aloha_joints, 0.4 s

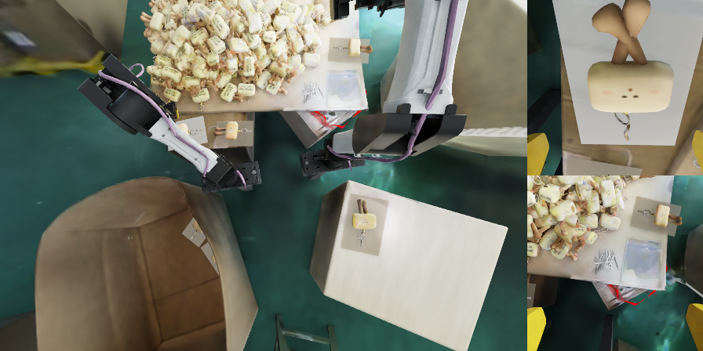R joints -13 77 98 -84 -5 -10, 273 -227 448, 46 -2 -89, -3 -100 1, 94. L joints 38 119 62 -36 -1 -55, 247 378 77, -6 -1 -100, 100 5 -6, 94. Camera -115 23 866, 14 5 -99, -16 -98 -8
[0.661, 2.076, 1.077, -0.626, -0.025, -0.954, 1.00, -0.227, 1.345, 1.717, -1.466, -0.084, -0.179, 1.00]

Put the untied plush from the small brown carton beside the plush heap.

[0.666, 2.227, 1.044, -0.392, -0.031, -0.962, 1.00, -0.227, 1.345, 1.717, -1.466, -0.084, -0.179, 1.00]
